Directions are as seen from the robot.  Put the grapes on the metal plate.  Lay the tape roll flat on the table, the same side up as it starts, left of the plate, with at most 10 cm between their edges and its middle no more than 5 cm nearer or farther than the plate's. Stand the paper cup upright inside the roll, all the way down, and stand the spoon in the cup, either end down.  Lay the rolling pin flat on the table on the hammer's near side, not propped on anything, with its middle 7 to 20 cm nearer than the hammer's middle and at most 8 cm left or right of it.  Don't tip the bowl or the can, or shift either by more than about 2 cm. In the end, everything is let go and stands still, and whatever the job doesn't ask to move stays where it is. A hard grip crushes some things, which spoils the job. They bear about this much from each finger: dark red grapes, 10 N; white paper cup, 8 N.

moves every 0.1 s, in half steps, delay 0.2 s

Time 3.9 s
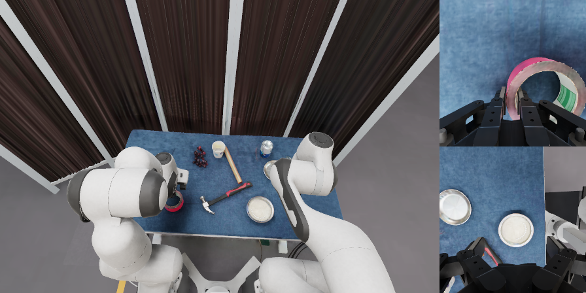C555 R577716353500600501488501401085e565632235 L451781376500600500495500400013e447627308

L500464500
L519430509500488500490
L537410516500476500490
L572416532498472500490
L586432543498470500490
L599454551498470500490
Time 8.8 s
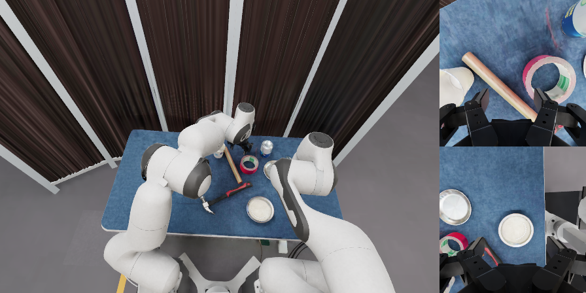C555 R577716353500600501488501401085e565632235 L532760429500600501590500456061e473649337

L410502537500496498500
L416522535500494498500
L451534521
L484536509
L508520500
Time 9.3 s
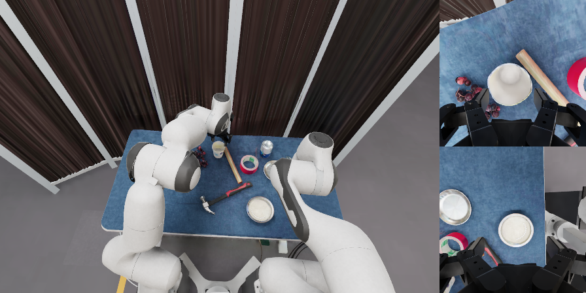C555 R577716353500600501488501401085e565632235 L508759439500600500592501461061e465647338

L502506500
L498496500
hold
hold
hold
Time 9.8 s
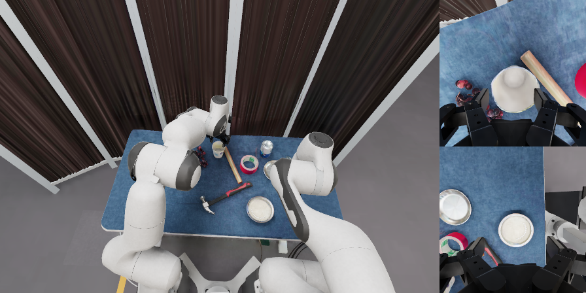C555 R577716353500600501488501401085e565632235 L507763440500600501592501461061e465649340

hold
hold
hold
L500504500500500500524
L500510500500500500524
L500514502500500500521
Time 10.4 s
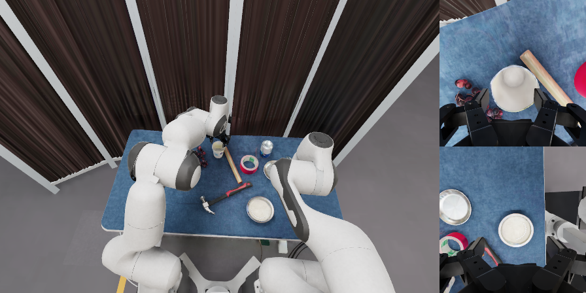C555 R577716353500600501488501401085e565632235 L507763439500600500592500461063e465648340

L502516504500500500512
L504522500
L508526496
L508536496
L504536500
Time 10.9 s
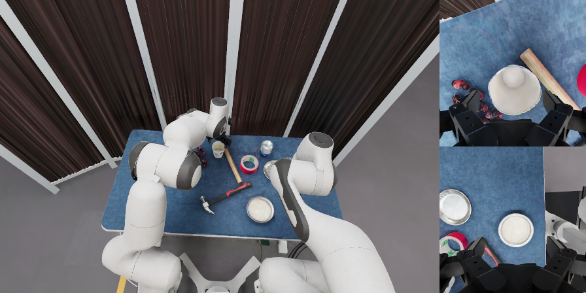C555 R577716353500600501488501401085e565632235 L507766439500600500592500461085e466650341

L500532504
L500516506
L502512504
L500514504
L500520504
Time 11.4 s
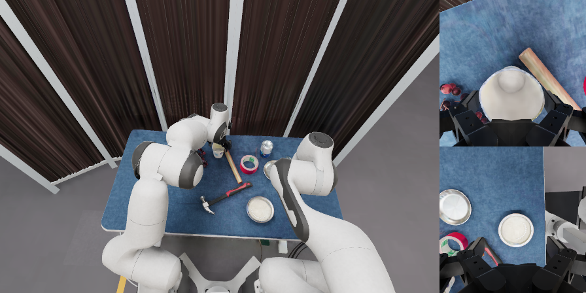C555 R577716353500600501488501401085e565632235 L508773438500600500592500461085e467652343

L500520504
L502514504
L500514504
L500512504
L500508504
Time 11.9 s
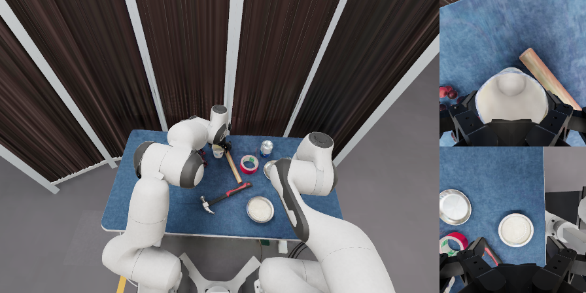C555 R577716353500600501488501401085e565632235 L508777438500600500592500461085e467654344

L502502504
L502500504
hold
hold
hold
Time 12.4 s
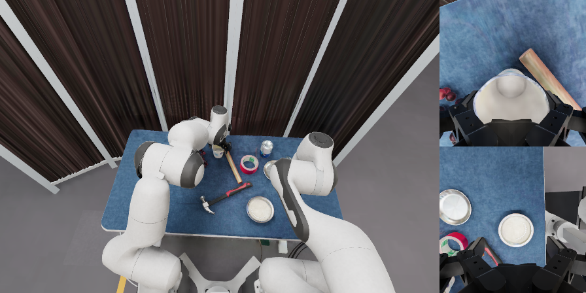C555 R577716353500600501488501401085e565632235 L508778438500600500592500461085e467654345

hold
L500502500500500500483
L500502500500500500483
L500502500500500500486
hold
hold
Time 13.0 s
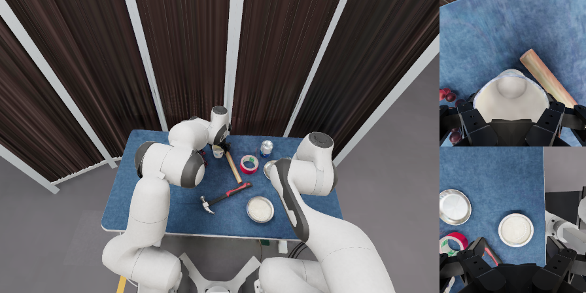C555 R577716353500600501488501401085e565632235 L508778438500600500592500461070e467655345

hold
L500482500
L500464500
L514434469500498500500
L531420436498494500500
L563434408498494498500
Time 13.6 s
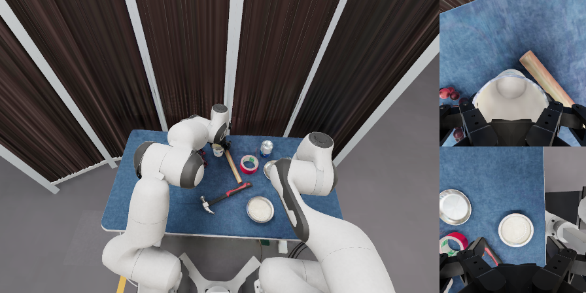C555 R577716353500600501488501401085e565632235 L508773439500600501592500461068e467652343

L583454405500494498500
L604478426
L617484444500494500500
L621494479500494502500
L620504500498494502500
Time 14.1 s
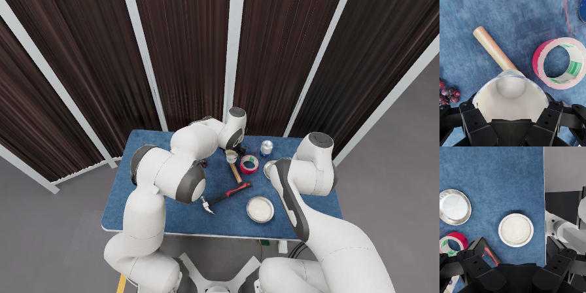C555 R577716353500600501488501401085e565632235 L529760419501600500594499466068e471643331

L587516515
L553518517
L515506511
L502500504
L498496496
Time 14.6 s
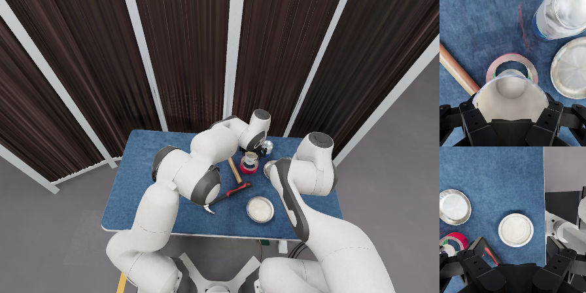C555 R577716353500600501488501401085e565632235 L552762419500600500595500469068e481651334

L498498498
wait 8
L500534498
L500568496
L502578498
L502558504
L502520504
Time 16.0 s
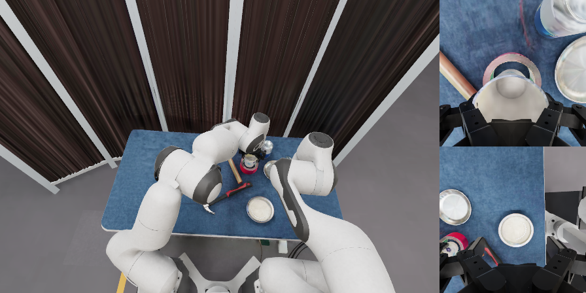C555 R577716353500600501488501401085e565632235 L551771418500600499595500469068e482654336

L500510504
L502510502
L502508504
L502502504
hold
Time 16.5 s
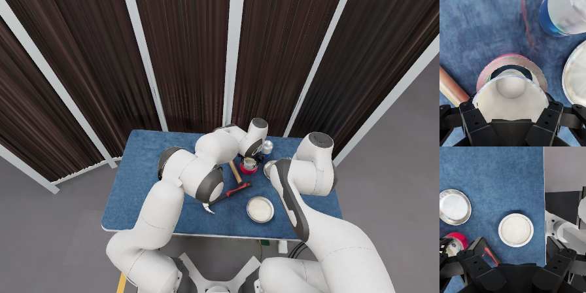C555 R577716353500600501488501401085e565632235 L551777418500600499595500469068e484657338

hold
hold
hold
hold
hold
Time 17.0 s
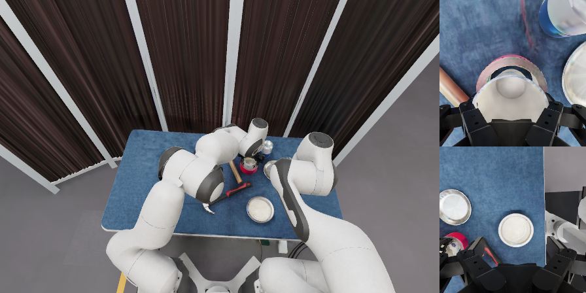C555 R577716353500600501488501401085e565632235 L551777418500600500595500469068e484657338

hold
hold
L500500500500498500517
L500500500500498500517
L500500500500500500514
L500500500500500500506
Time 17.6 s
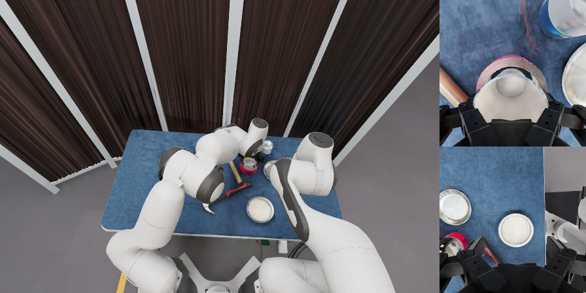C555 R577716353500600501488501401085e565632235 L551777418500600500595500469075e484657338

hold
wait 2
L500484498
L500470498
L500442498
L500430498
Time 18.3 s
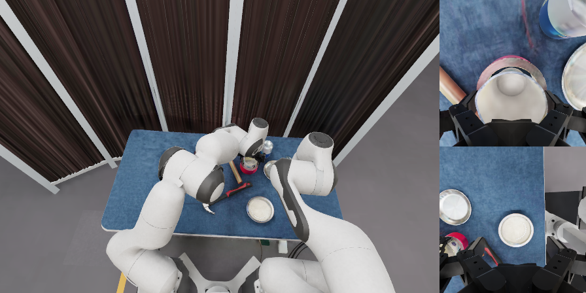C555 R577716353500600501488501401085e565632235 L552775418500600500595500469085e484656337

L472416506500480500500
L447410515500460500500
L403448529500450500500
L384492534500448500500
L395564530500448498500
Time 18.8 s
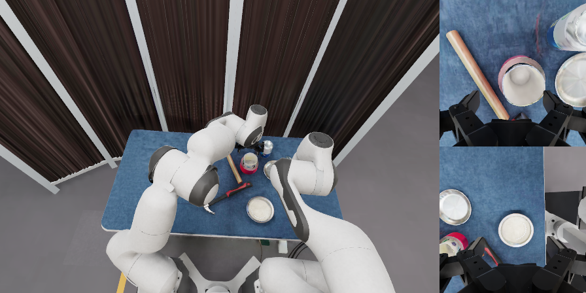C555 R577716353500600501488501401085e565632235 L544756421500600500599500489085e479649333

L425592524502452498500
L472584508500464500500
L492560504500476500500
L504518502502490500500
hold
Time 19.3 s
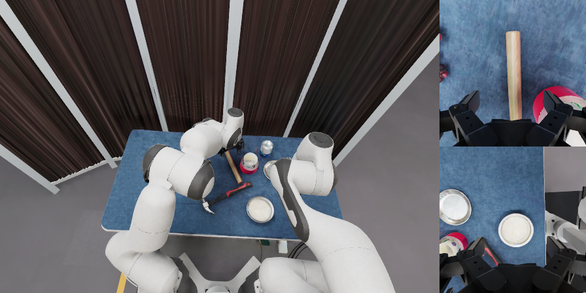C555 R577716353500600501488501401085e565632235 L524771427500600499595500530085e476649336

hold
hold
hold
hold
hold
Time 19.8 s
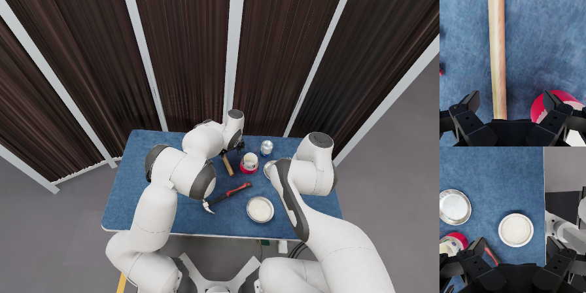C555 R577716353500600501488501401085e565632235 L525772427500600500594500533085e477650336

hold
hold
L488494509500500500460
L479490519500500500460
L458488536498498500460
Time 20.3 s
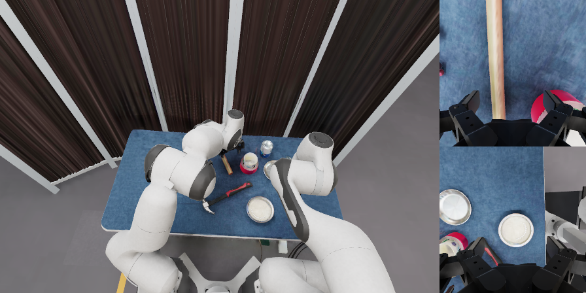C555 R577716353500600501488501401085e565632235 L524772428500600501595500533083e476650336

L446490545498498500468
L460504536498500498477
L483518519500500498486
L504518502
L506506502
